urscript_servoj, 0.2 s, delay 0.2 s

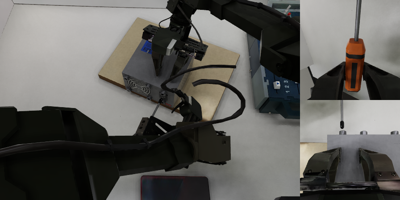R joints 24 39 -17 23 87 -135, 375 -21 127, -43 24 -87, 43 90 3, 30. L joints -69 33 12 29 86 -60, 200 39 97, 26 70 -67, -29 -61 -74, 24. Camera 22 -6 677, 44 4 -89, 2 -100 -4
servoj([0.4182, 0.6863, -0.3052, 0.3944, 1.5168, -2.3628]) # right
rq_move(148) # right
servoj([-1.2055, 0.5785, 0.2091, 0.5051, 1.4929, -1.0500]) # left
rq_move(170) # left

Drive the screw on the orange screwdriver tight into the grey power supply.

servoj([0.4265, 0.7116, -0.2920, 0.3900, 1.5093, -2.3639]) # right
servoj([-1.1225, 0.3638, 0.3892, 0.3832, 1.2204, -0.9383]) # left
rq_move(255) # left
